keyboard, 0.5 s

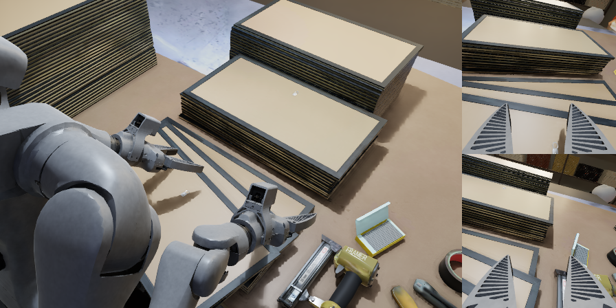R 145 767 534, 53 55 64, 83 -21 -52, 106. L -124 795 724, 63 65 43, 68 -18 -71, 108. Camera 921, 0 73 68, 100 0 0

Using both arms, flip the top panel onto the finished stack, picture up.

R> d53 r66 w6 k1 l24 x19 L> a60 r22 s88 k13 q13 l16 x19
